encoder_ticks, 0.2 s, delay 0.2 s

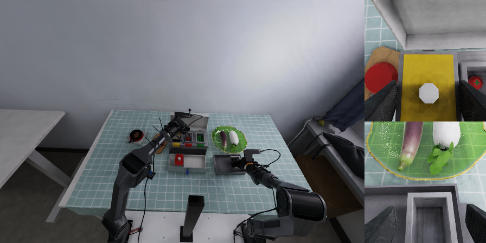R joints -8 86 -27 -28 -16 21, 349 -309 90, 75 3 -66, 5 -100 0, 71. L joints -33 118 -110 23 62 -38, 477 70 191, 56 6 -83, -2 -100 -9, 60. Camera -110 38 865, 70 0 -71, 2 -100 2
1957,3030,1746,1729,1867,2287,71,1671,3388,791,2310,2748,1616,60

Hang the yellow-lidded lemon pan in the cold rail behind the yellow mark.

1957,3030,1746,1729,1867,2287,71,1672,3387,817,2310,2719,1607,53
